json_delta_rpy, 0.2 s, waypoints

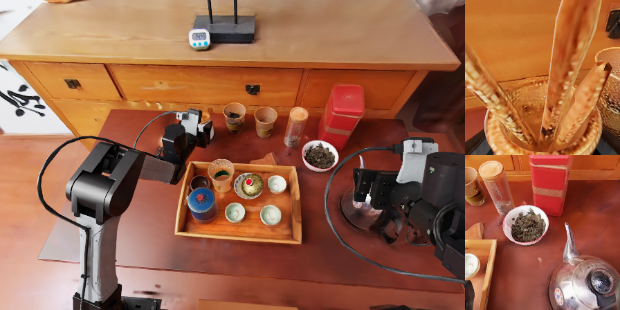R 280 -281 251, 81 0 -58, 0 -100 1, 97. L 573 162 65, 95 -25 -18, -26 -97 1, 60. Camera 13 -1 698, 56 6 -83, 6 -100 -3

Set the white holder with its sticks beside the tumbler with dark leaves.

{"right": {"position": {"x": 0.0, "y": 0.0, "z": -0.2}, "rotation": {"roll": 0.0, "pitch": -0.1, "yaw": 0.0}, "grip": 1.00}, "left": {"position": {"x": 0.0, "y": -0.2, "z": -9.4}, "rotation": {"roll": 0.8, "pitch": 0.6, "yaw": 0.0}, "grip": 1.00}}
